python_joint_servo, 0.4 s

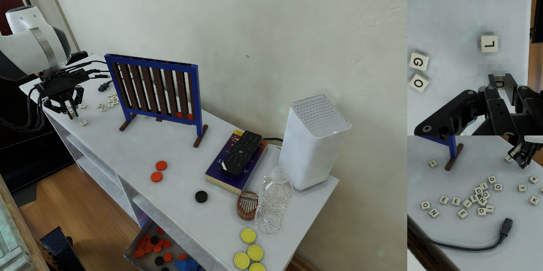R joints 16 42 10 -136 -65 173 -1, 332 255 25, -1 0 -100, -100 3 1, 18. Camera 181 -580 563, 49 54 -69, 71 -71 -5
arm.servo_j([0.271, 0.726, 0.168, -2.372, -1.135, 3.020, -0.010])
arm.gripper.move(0.018)

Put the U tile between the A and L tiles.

arm.servo_j([0.309, 0.758, 0.125, -2.333, -1.171, 3.040, -0.008])
arm.gripper.move(0.000)
